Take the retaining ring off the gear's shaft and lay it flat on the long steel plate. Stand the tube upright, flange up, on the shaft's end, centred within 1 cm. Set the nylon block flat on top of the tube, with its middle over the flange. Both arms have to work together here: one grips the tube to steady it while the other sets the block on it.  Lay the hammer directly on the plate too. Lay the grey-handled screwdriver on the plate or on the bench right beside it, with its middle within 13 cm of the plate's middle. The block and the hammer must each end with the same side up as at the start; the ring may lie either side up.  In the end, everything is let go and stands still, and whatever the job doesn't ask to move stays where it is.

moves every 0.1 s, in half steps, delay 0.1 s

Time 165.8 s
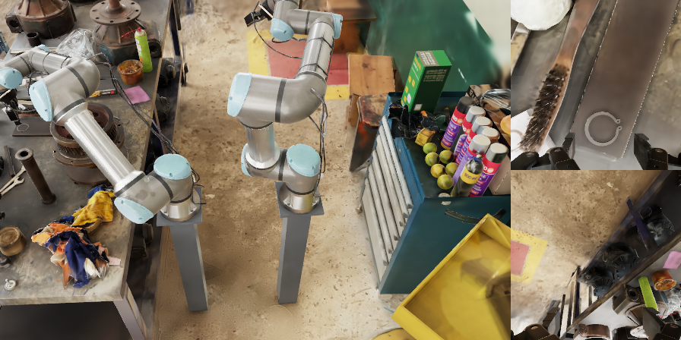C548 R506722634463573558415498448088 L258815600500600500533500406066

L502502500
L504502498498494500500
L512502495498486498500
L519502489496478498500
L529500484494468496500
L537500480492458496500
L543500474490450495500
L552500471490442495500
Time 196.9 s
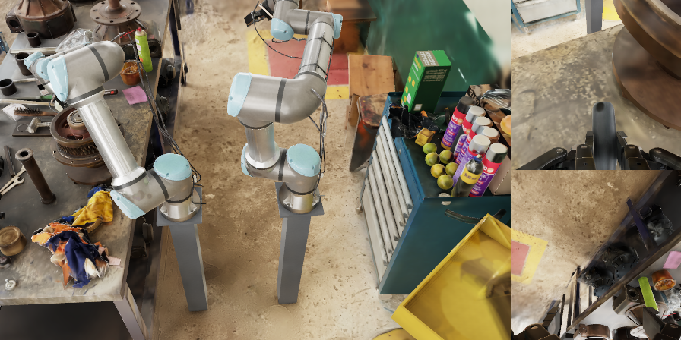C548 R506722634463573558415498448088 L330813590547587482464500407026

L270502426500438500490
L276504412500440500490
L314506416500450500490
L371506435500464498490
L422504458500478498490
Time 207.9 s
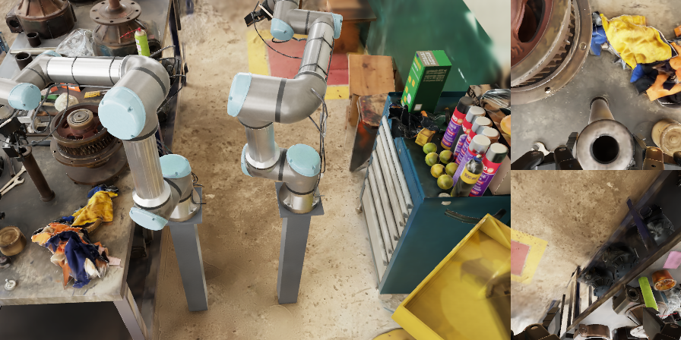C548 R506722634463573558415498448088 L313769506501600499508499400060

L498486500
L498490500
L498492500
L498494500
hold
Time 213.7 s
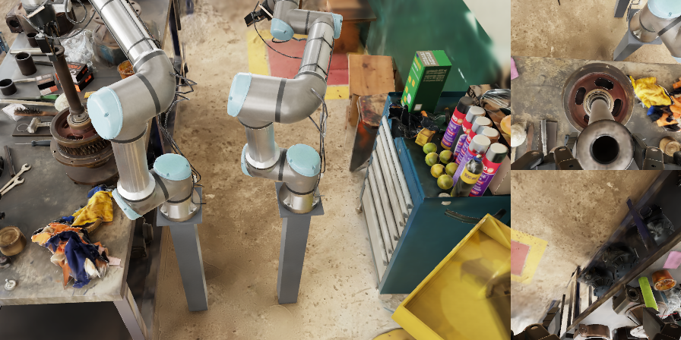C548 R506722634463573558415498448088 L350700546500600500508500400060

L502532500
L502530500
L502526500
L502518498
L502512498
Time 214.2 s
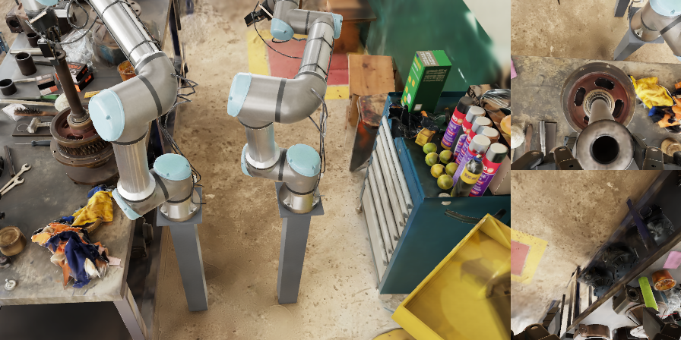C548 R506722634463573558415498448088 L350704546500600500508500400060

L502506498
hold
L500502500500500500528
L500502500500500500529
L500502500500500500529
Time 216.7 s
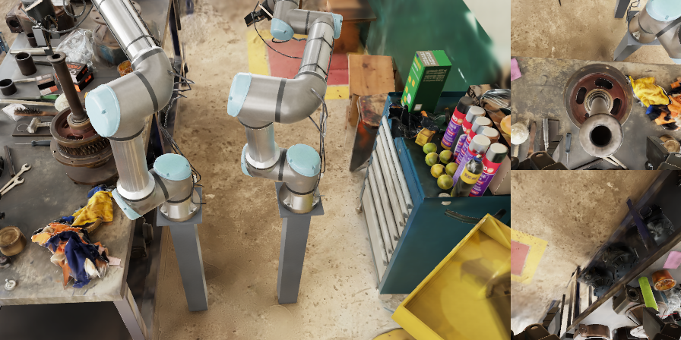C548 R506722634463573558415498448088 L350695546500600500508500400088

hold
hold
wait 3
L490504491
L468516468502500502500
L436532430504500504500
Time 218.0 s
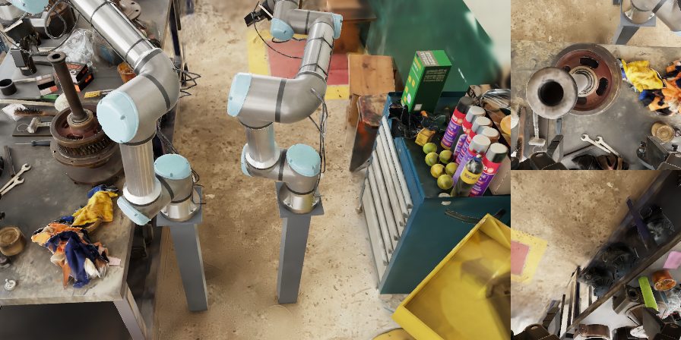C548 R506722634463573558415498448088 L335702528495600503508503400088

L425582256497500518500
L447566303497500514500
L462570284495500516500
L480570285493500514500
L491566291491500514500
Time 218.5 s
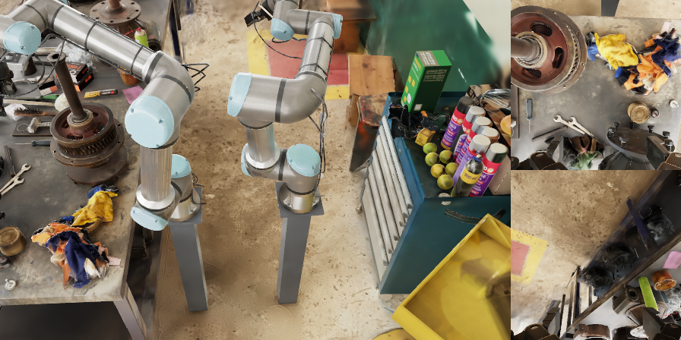C548 R506722634463573558415498448088 L324713496487599502508503400088

L501554326491500512500
L504538380494500508500
L506522428
L504512462
L503506480
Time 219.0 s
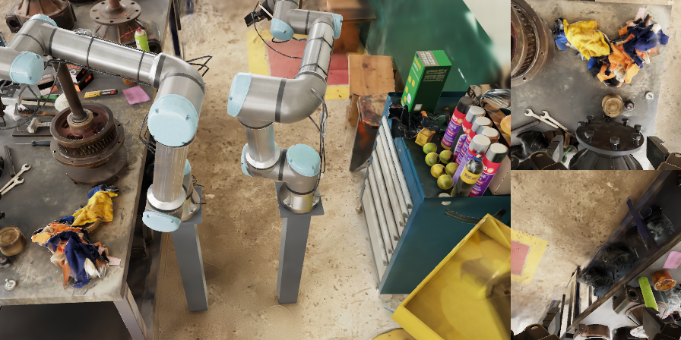C548 R506722634463573558415498448088 L323721473482598499508500400088

L503502490
L502502494
hold
hold
hold
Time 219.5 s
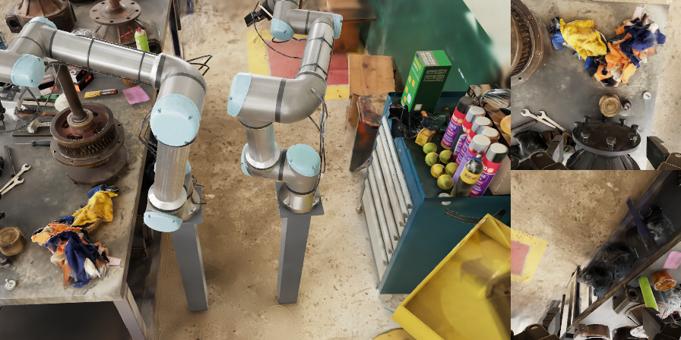C548 R506722634463573558415498448088 L323721471481598498508500400088

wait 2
L494504502
L480520501
L460546498500500502500
L436578493502500504500
L417612488502500506500
L403644483502500508500
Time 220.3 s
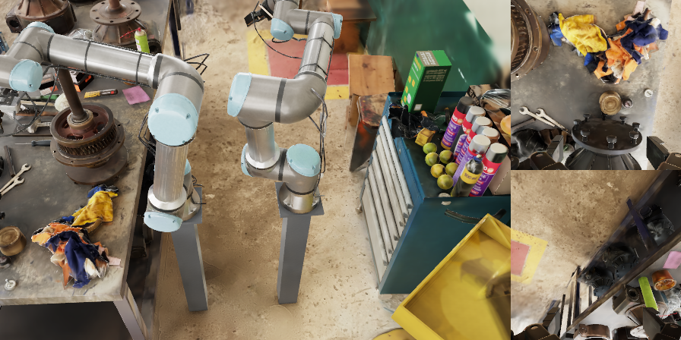C548 R506722634463573558415498448088 L319726470480598498508500400088

L395672478501500510500
L395698472499500512500
L404716469499500512500
L418728464499500514500
L436734461499500514500
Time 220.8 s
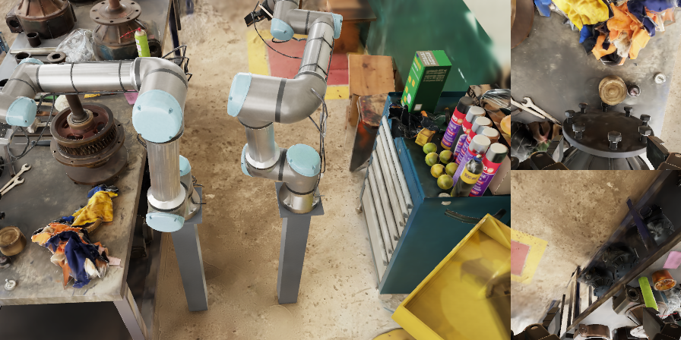C548 R506722634463573558415498448088 L304752467475597498508500400088

L458734458499500514500
L478726459499500514500
L498712460499500512500
L514692463499500512500
L524668467497500510500
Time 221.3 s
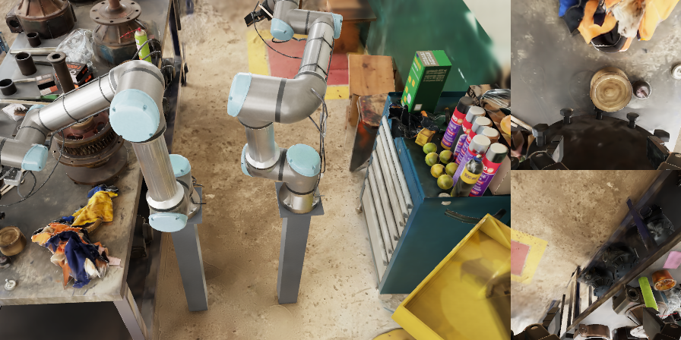C548 R506722634463573558415498448088 L297786461468595498508500400088

L530640472497500510500
L529612478498500508500
L525580483
L519550489
L512530495
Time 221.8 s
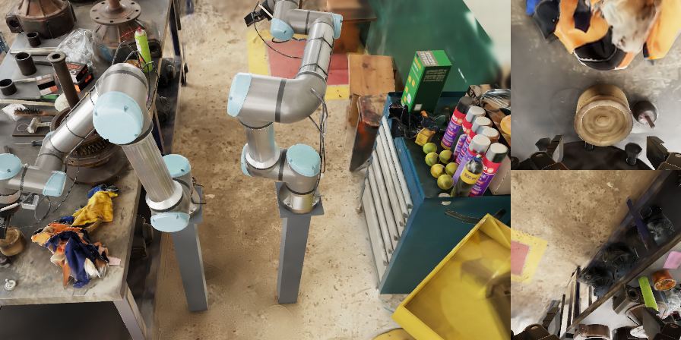C548 R506722634463573558415498448088 L301806457463593497508500400088

L506516496
L502508498
L502506498
L500504500
hold
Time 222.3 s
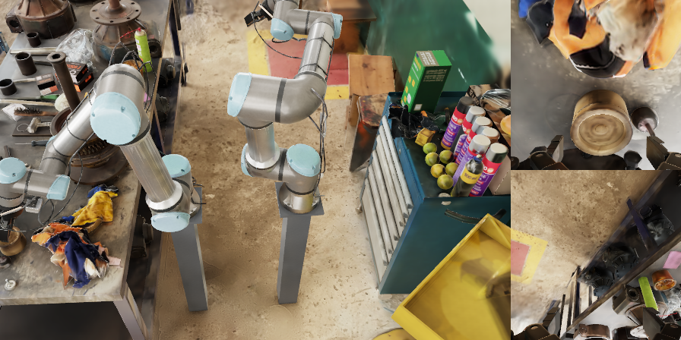C548 R506722634463573558415498448088 L302808456463593497508500400088

hold
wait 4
R490500503502498502500
R459498512504490504500
R413496523510480507500
R352496530513468511500
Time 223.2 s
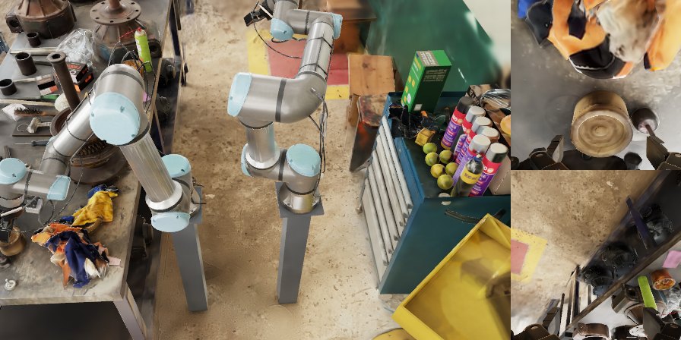C548 R504721635461572558416498446088 L302809456463593497508500400088

R286496529519454515500
R219498515521442521500
R265498505517452517500
R221504479519444521500
R293504477513458517500
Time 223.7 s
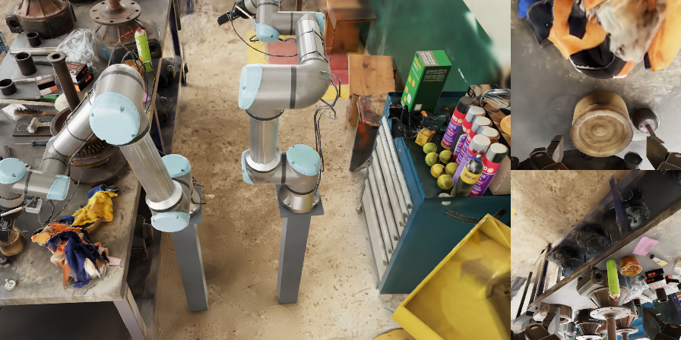C548 R474721639444563553430497429088 L302809456463593497508500400088

R239508444515448521500
R300508449511460517500
R239514408513446521500
R298512421509458517500
R243522370511444523500
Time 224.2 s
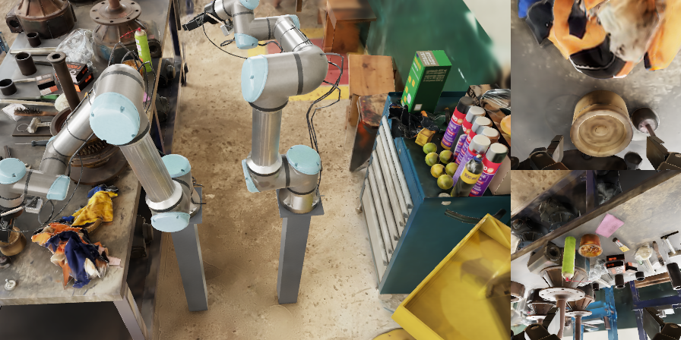C548 R438722632426554541450497414088 L302809456463593497508500400088

R301518393507456518500
R254528337509444523500
R315522366507456518500
R278534308507444522500
R334526347505458516500
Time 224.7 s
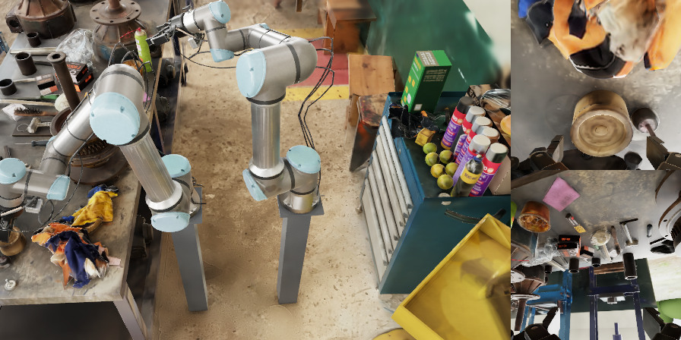C548 R405726613413544522474497403088 L302809456463593497508500400088

R307536291505448520500
R359528336503460514500
R343538287503450518500
R345544257501446520500
R379536299501456516500
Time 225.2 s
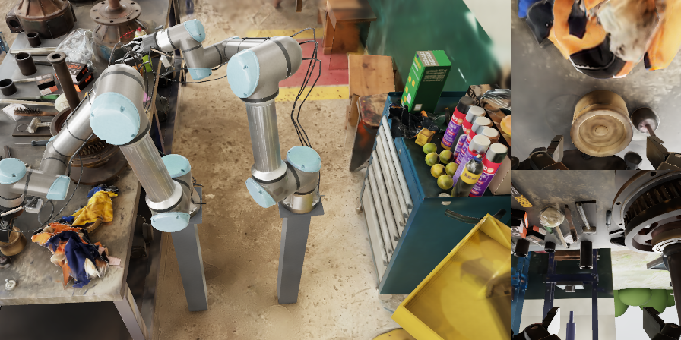C548 R379731585406535501499498400088 L302809456463593497508500400088

R389540290501456516500
R410536309501462514500
R432530342499468510500
R454522387500478508500
R474514430500486504500
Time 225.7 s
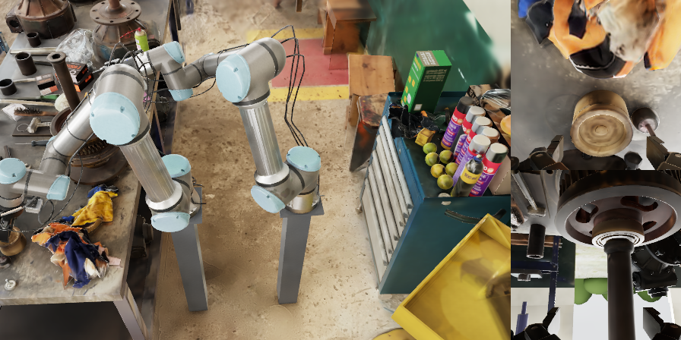C548 R362736556406528480521500402088 L302809456463593497508500400088

R486508463500492502500
R493504484
R496502492
R498500496
hold
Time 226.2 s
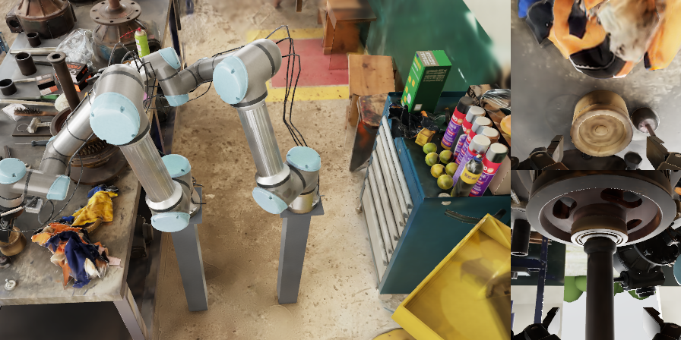C548 R360737549407526476525500403088 L302809456463593497508500400088

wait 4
R490502499 L502510500
R482506497 L506520500
R472508495500502500483 L508530500
R464510492500502500483 L510538503
R460510492500502500483 L510542503
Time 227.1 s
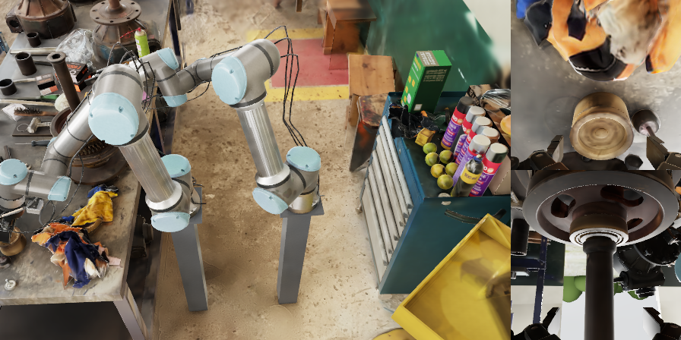C548 R359738549407526475526500403088 L302810456463593497508500400088

R458510490 L508544502
R458512490 L504546502
R458512490 L498546502
R458512490 L490544501
R458512490 L484542499
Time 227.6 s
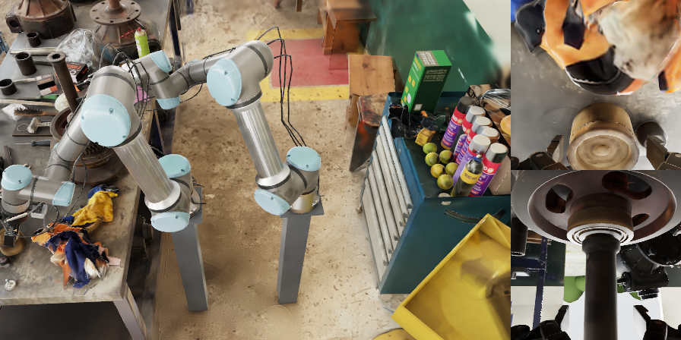C548 R353739547407526476525500403071 L303816456463593497508500400088

R462510490 L478536499
R466508490 L472530498
R476506493 L470522498
R484504495 L468516498
R490502497500500500460 L470510498
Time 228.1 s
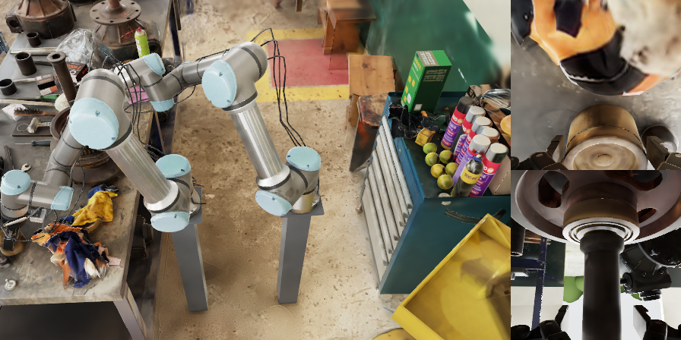C548 R347741546407526476525500403071 L300822456463593497508500400088

R492502500500500500460 L472506498
R496500500500500500460 L480504499
L486502499
R500500500500500500460 L492500500500500500460
R502500500500500500460 L494498500500500500460
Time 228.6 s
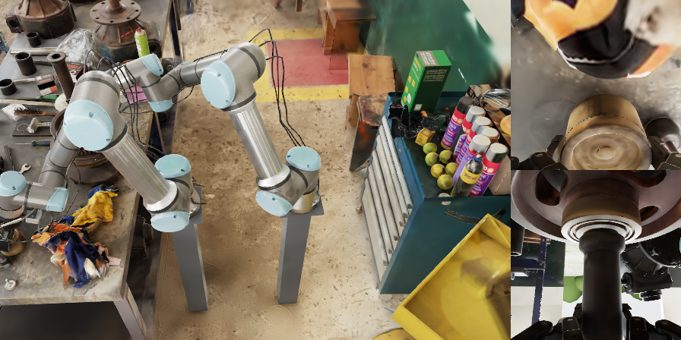C548 R345741545407526476525500403042 L297823456463593497508500400088

R502500500500500500460 L496496500500500500460
R502500500500500500460 L496494500
L498490500500500500460
L498486500500500500460
L500476500500500500460
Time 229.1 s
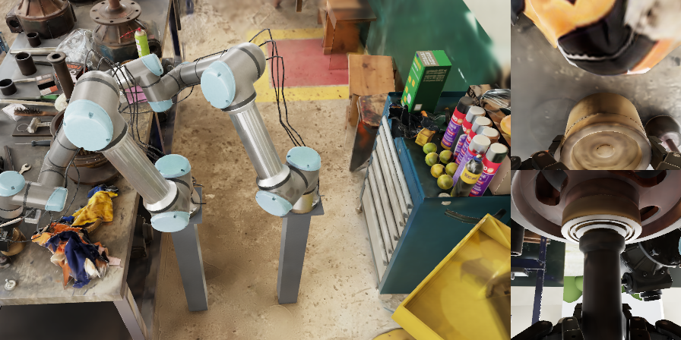C548 R345741545407526476525500403042 L296822456463593497508500400086

L504468500
L510462501
L516460501
L514468501
L518472501
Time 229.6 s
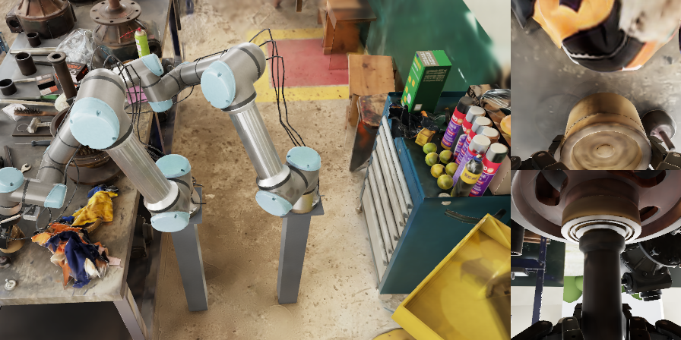C548 R346741545407526476525500403042 L297818456463593497508500400086

L520474501
L520474501
L520476501
L518476501
L518478501
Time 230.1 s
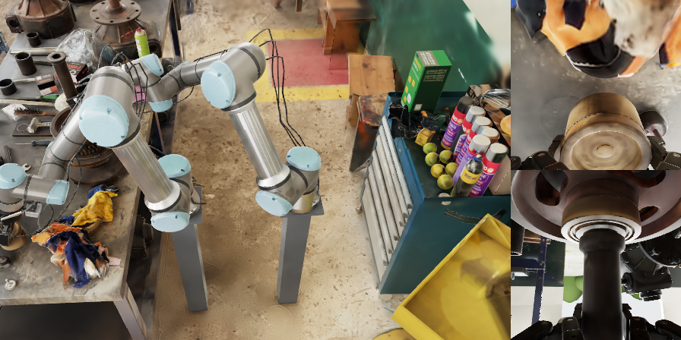C548 R346741545407526476525500403042 L300814456463593497508500400086

L516480501
L512484501
L512486501
L510488501
L510488503
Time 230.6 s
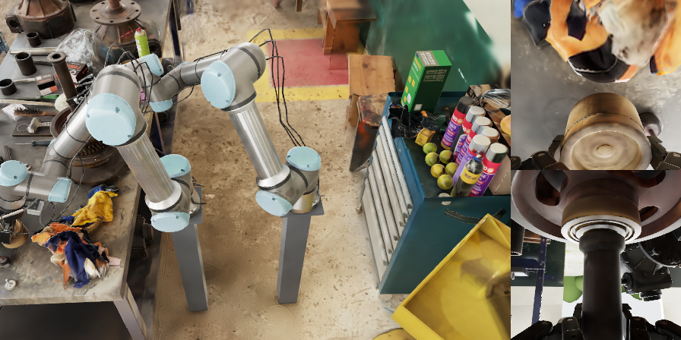C548 R346741545407526476525500403042 L302811456463593497508500400086

L510488503
L508488502
L508488502
L508490500
L506490500
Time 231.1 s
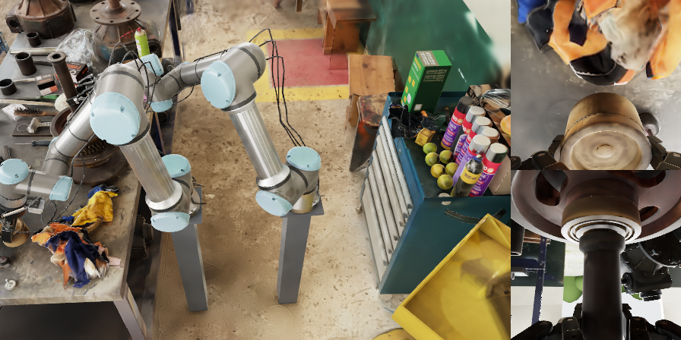C548 R346741545407526476525500403042 L304810456463593497508500400086

L506494500
L504494500
L504494500
L504494500
L506492500
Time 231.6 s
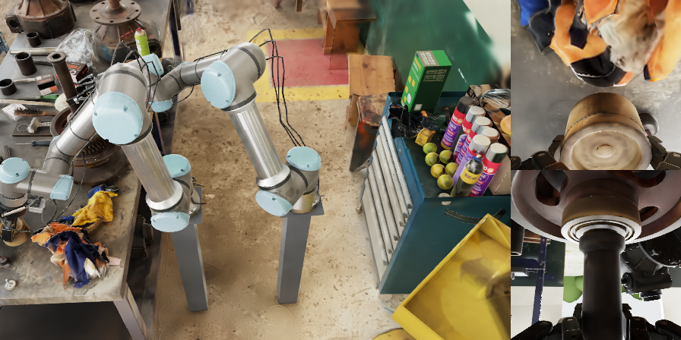C548 R346741545407526476525500403042 L304809456463593497508500400086

L506492500
L506492500
L506492500
L506494500
L506494500
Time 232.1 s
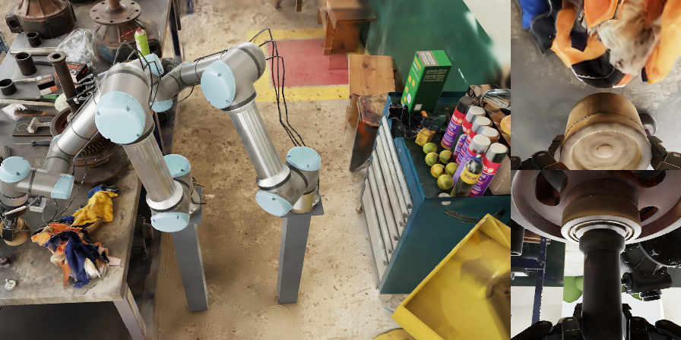C548 R346741545407526476525500403042 L305808457463593497508500400086

L504494500
L502496500
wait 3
L500492504502498500490
L497478514502494498490
L496456530502488496490
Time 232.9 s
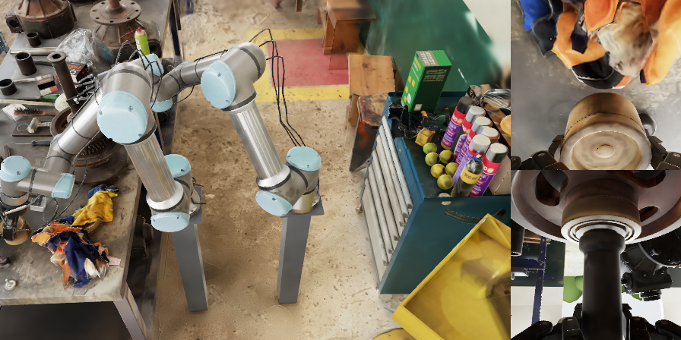C548 R346741545407526476525500403042 L306807457463593497508500400086

L495426550502482496490
L498398568502474494490
L508370583502468494490
L519346593500462494490
L535326598500458496490
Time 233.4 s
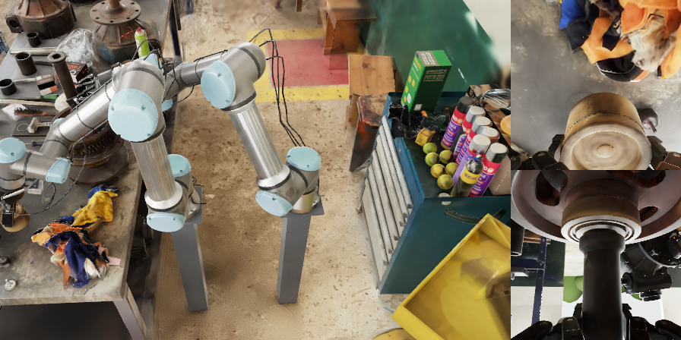C548 R346741545407526476525500403042 L306795464466594494518501402086

L553312599498456498490
L571306592498456500490
L588308581498456502490
L599318565498458504490
L601334550496462506490
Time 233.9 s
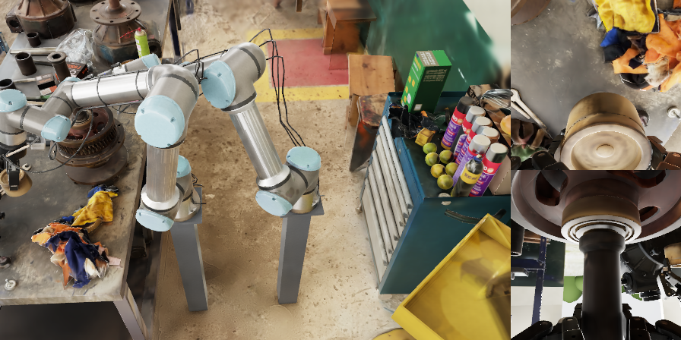C548 R346741545407526476525500403042 L312771477469594487538500407086

L596356535496466506490
L585382523498472508490
L563414513498480506490
L542444506498486504490
L524468503500492502490
